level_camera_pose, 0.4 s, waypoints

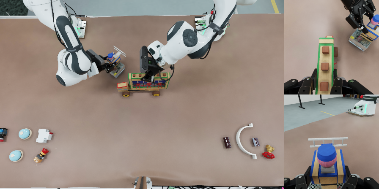R -212 931 580, 58 50 64, 74 -1 -67, 64. L -9 811 407, -49 87 0, -1 -1 100, 32. Camera 1038, -2 94 35, 100 2 0
R447733395558550564574499433064 L498703352451587500499499600032

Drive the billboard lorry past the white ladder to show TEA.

R447733395558550564574499433024 L499687358452587506513500599000
